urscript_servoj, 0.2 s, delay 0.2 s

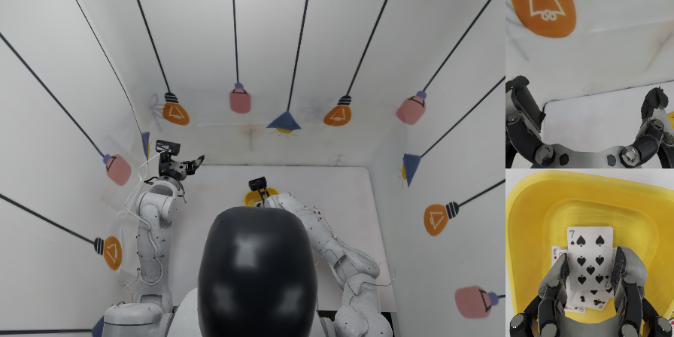R joints -42 -69 30 -79 -40 23 63, 475 -47 31, 31 24 -92, 40 -91 -10, 54. L joints 72 -83 -92 -117 76 -6 -54, 557 236 335, 94 -16 -29, -17 -99 -1, 120. Camera 26 -8 1228, 47 1 -88, 3 -100 1
servoj([-0.7278, -1.2068, 0.5179, -1.3815, -0.6974, 0.4096, 1.1019]) # right
rq_move(140) # right
servoj([1.2491, -1.4518, -1.6036, -2.0486, 1.3303, -0.1060, -0.9501]) # left
rq_move(0) # left

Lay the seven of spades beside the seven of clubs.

servoj([-0.6635, -1.1608, 0.5371, -1.5377, -0.6943, 0.4919, 1.2423]) # right
rq_move(155) # right
